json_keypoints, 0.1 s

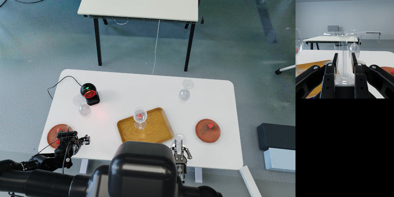R 302 -184 143, 99 8 13, 8 -100 0, 30. L 285 349 109, 59 4 -81, 16 -98 7, 62. Camera -41 -29 1293, 45 3 -89, 10 -100 2
{"right": {"points": [183.2, -193.5, 127.1, 299.8, -159.1, 142.8, 303.7, -208.7, 143.0]}, "left": {"points": [214.4, 344.9, 206.4, 291.3, 308.9, 112.3, 278.2, 389.6, 106.4]}}

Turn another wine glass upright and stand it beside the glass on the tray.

{"right": {"points": [184.0, -193.1, 126.6, 301.8, -174.0, 142.8, 303.3, -193.9, 142.8]}, "left": {"points": [211.6, 369.5, 209.7, 286.6, 343.7, 110.7, 263.2, 422.3, 106.5]}}
